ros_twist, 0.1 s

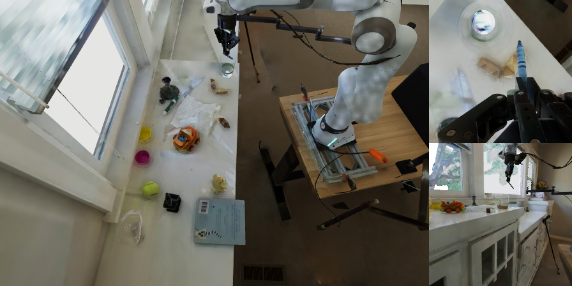R 486 -308 202, 1 15 -99, -49 86 12, 9. Camera 701 471 914, -9 -44 -89, -98 20 0

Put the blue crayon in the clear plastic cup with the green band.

twist: {linear: {x: -0.011, y: -0.038, z: 0.000}, angular: {x: -0.01, y: -0.10, z: 0.16}}
gripper: {position: 0.000}
